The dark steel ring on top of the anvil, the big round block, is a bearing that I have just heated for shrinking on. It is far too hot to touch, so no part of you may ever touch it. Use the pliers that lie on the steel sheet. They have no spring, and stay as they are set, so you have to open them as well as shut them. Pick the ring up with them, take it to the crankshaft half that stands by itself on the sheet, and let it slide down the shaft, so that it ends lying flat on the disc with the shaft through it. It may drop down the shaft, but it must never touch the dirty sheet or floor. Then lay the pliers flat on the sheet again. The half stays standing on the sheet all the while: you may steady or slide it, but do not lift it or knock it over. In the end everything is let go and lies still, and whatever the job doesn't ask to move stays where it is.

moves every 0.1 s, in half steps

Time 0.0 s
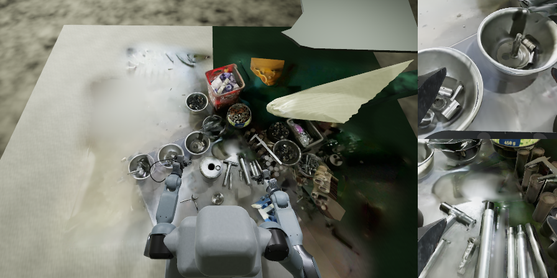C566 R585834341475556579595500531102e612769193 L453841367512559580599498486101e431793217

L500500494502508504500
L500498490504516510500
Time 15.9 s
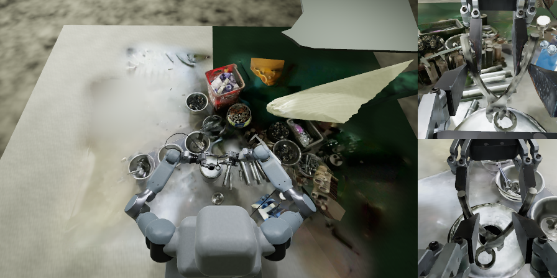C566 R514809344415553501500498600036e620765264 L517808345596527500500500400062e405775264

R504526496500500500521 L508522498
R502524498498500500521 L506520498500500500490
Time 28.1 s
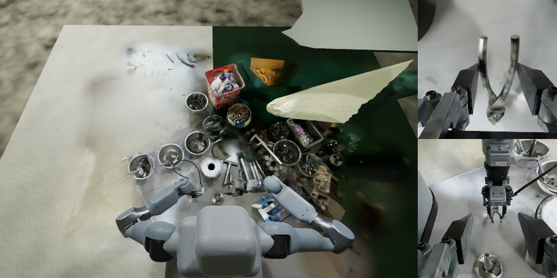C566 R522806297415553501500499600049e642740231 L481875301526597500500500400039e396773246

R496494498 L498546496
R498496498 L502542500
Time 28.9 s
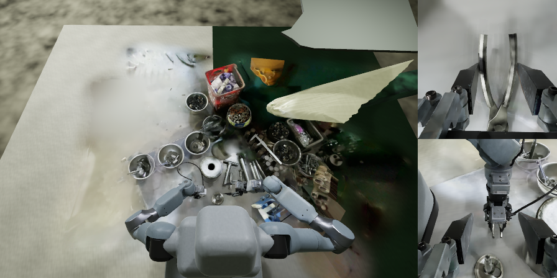C566 R521805296415553500500499600049e642740231 L485888301525597500500499400039e405781244

L492534496
L490526494
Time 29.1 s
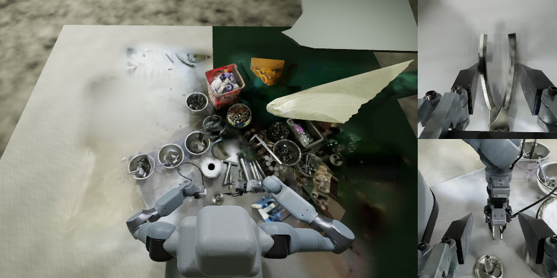C566 R521805296415553500500499600049e642740231 L485891302525597500501499400039e406782243

L490518494
L492512494e508506490
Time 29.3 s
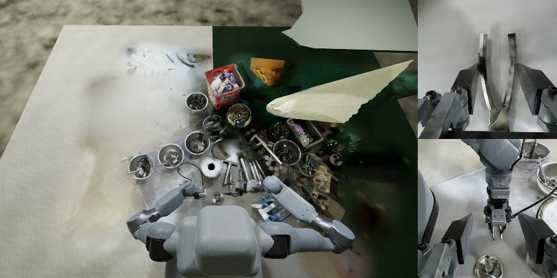C566 R521805296415553500500499600049e642740231 L485891301525597500500499400039e406782243

L494508496e506506490
L494508496
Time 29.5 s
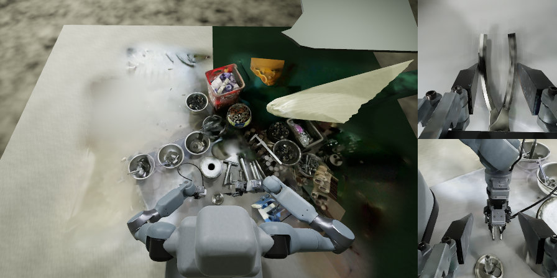C566 R521805296415553500500499600049e642740231 L485892301525597499500499400039e407782242

L492506496
L492506496
L494506498
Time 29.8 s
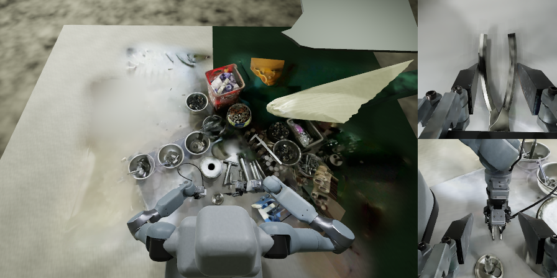C566 R521805296415553500500499600049e642740231 L485892301525597499501499400039e407782242

L494504498
L496502498
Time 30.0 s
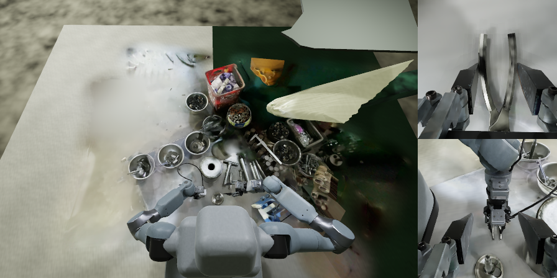C566 R521805296415553500500499600049e642740231 L484892301524597499501499400039e407782242

L498502500
hold
L498502498500500500524
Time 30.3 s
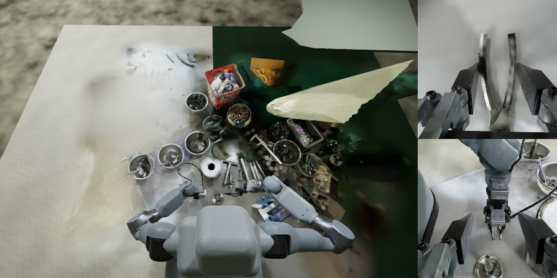C566 R521805296415553500500499600049e642740231 L484892301524597499501499400039e407782242

L498502498500500500524
L500500500500500500521
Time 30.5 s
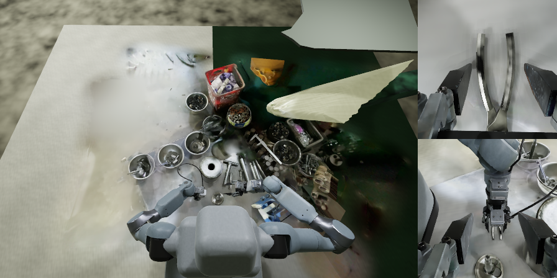C566 R521805296415553500500499600049e642740231 L484892300524597499501499400057e407782242

L500500504500500500507
hold
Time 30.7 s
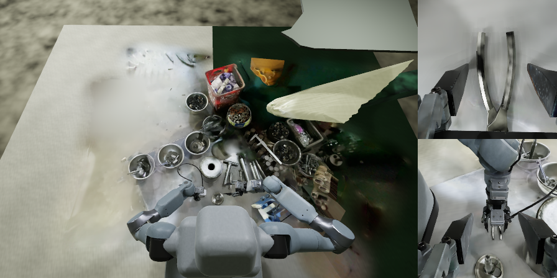C566 R521805296415553500500499600049e642740231 L484893300524597499501499400061e407782242

hold
hold
L502484500
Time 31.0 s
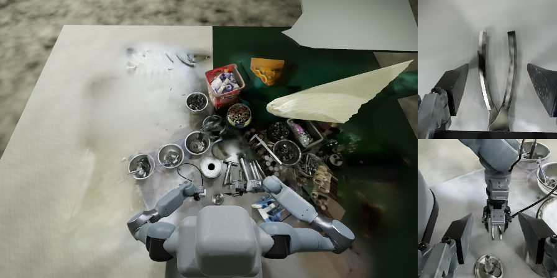C566 R521805296415553500500499600049e642740231 L484892301524597499501499400061e407782242

L502472500
L498438502
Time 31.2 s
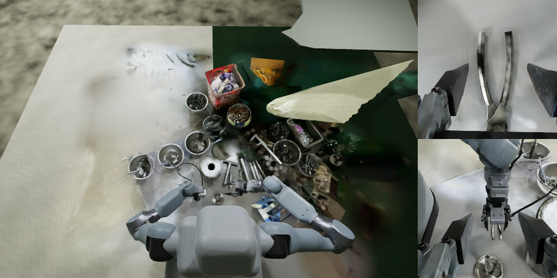C566 R521805296415553500500499600049e642740231 L483889300524597498501498400061e405781242

L496414502
L490396508e465476486
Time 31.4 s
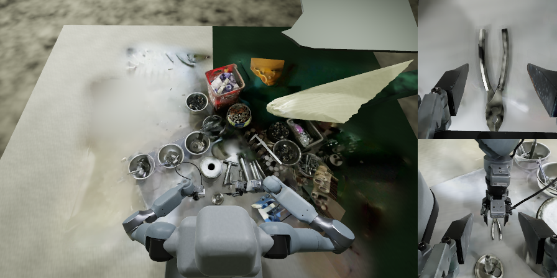C566 R521805296415553500500499600049e642740231 L482881300523597498501498400061e402779242

L488394505e467476481
L486414503
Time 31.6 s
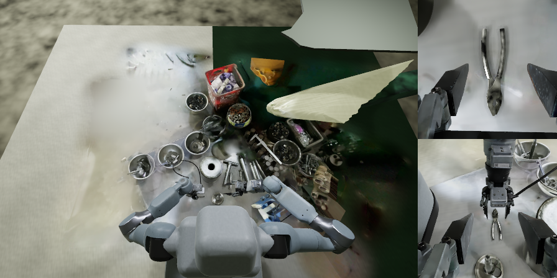C566 R521805296415553500500499600049e642740231 L480871301524597499501498400061e399777240

L486436503
L494466500
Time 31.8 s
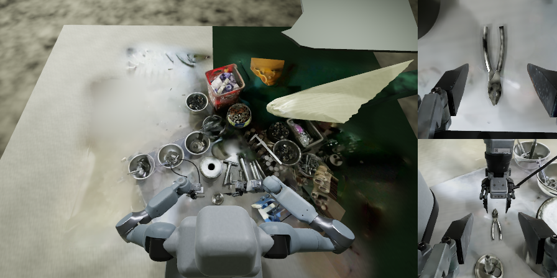C566 R521805296415553500500499600049e642740231 L479866301524597499501499400061e396775240

L500486500e500502492
L504496498e506506492
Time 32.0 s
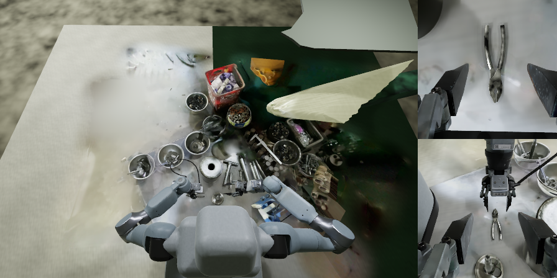C566 R521805296415553500500499600049e642740231 L478865301524597499501499400061e396775240

L504498498
hold
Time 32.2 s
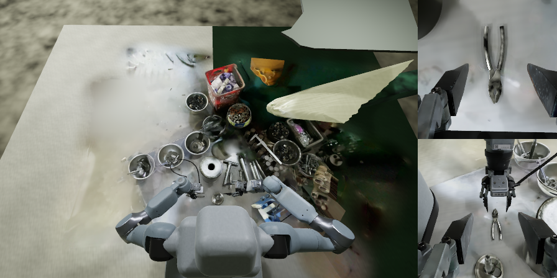C566 R521805296415553500500499600049e642740231 L479865301524597499501499400061e396775239

hold
hold
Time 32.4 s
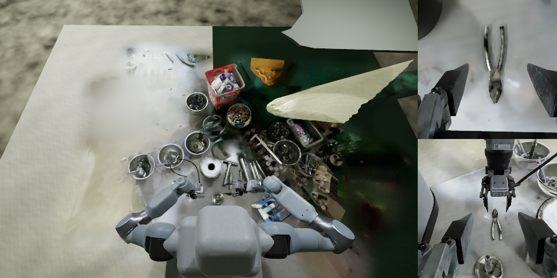C566 R521805296415553500500499600049e642740231 L479865301524597499501499400061e396775239

hold
hold
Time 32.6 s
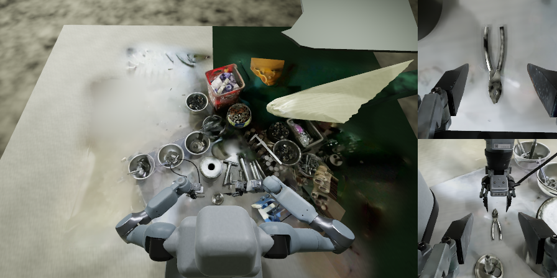C566 R521805296415553500500499600049e642740231 L479865301524597499501499400061e396775239

hold
hold
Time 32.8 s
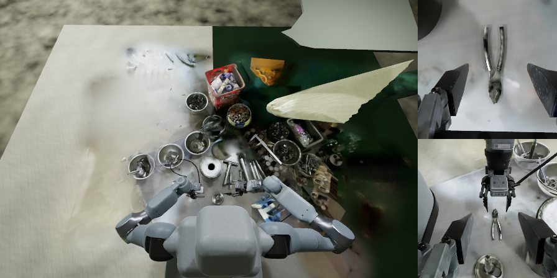C566 R521805296415553500500499600049e642740231 L479865301524597499501499400061e396775239

hold
hold
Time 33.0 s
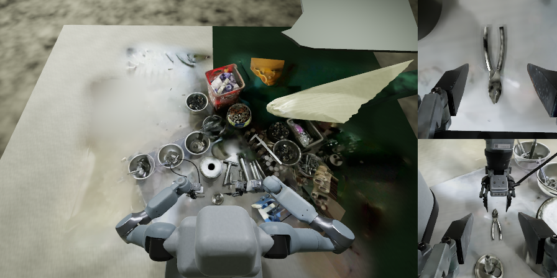C566 R521805296415553500500499600049e642740231 L479865301524597499501499400061e396775239

hold
hold
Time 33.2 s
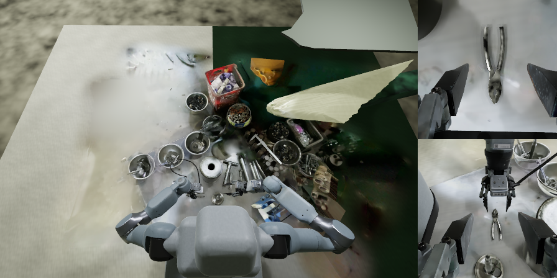C566 R521805296415553500500499600049e642740231 L479865301524597499501499400061e396775239

done
